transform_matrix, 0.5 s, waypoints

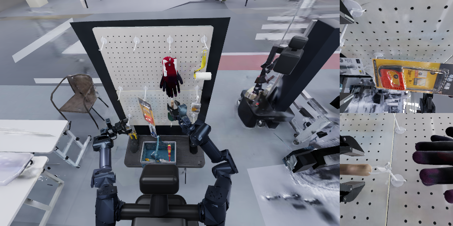R 615 -45 614, 90 42 6, 42 -91 1, 47. L 609 280 404, 44 -90 2, -90 -44 0, 107. Camera -107 -68 1318, 67 4 -74, 2 -100 -3
right matrix: -0.055 0.424 0.904 0.615 -0.013 -0.906 0.424 -0.045 0.998 0.012 0.056 0.614; gripper: 0.047
left matrix: -0.013 -0.897 0.442 0.609 0.017 -0.443 -0.897 0.280 1.000 -0.004 0.022 0.404; gripper: 0.107

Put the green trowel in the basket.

right matrix: -0.047 0.423 0.905 0.615 -0.015 -0.906 0.423 -0.046 0.999 0.006 0.049 0.614; gripper: 0.002
